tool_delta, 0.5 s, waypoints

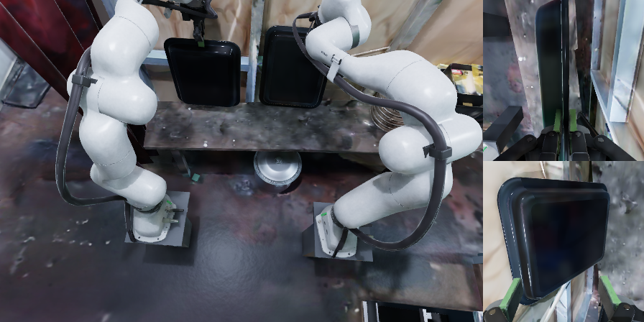R 298 797 855, 4 91 41, -7 41 -91, 86. L -142 810 865, 0 100 -7, 7 7 99, 6. Camera 1220, 2 91 41, 100 -2 0

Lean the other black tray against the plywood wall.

R500500500 L498507518498500499494
